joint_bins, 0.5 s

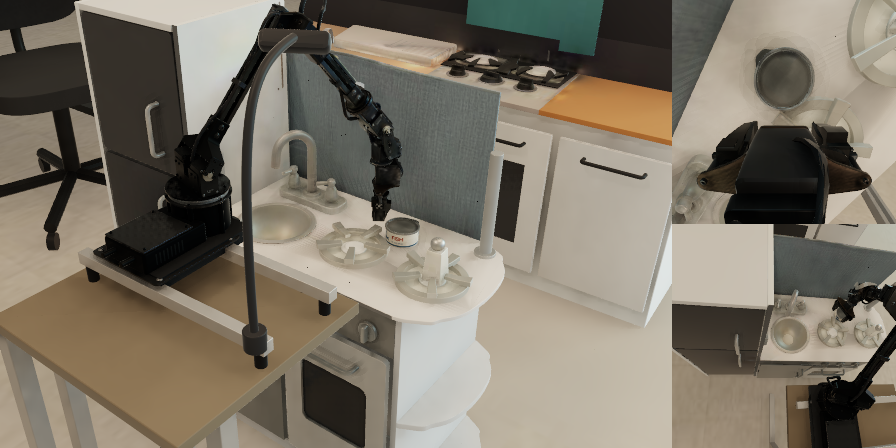R joints -18 38 13 2 39 38, 335 -115 69, 1 -1 -100, -85 -53 0, 55. Camera -673 -779 732, 69 52 -50, 60 -80 0

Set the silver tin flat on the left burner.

125 146 122 129 116 124 255
